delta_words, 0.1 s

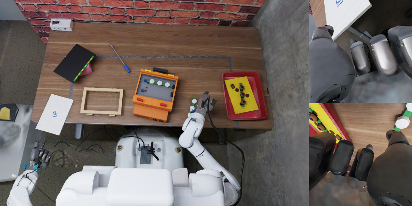R 291 1203 416, 11 95 29, -74 28 -61, 37, tips -22 -133 249, -19 -178 249, -3 -137 150, 18 -140 143, 34 -152 127. L -630 1265 192, 13 8 99, 3 100 -9, 40, tips -48 142 239, -48 191 239, -19 146 142, 0 150 132, 19 159 122. Camera 1306, 1 95 32, 100 -1 0

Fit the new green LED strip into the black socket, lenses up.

R left 19 down 11 near 5 tipaway 1 cw 4 tipleft 4 open 3i500500500 L right 0 tipaway 0 close 1t500500500i500500500
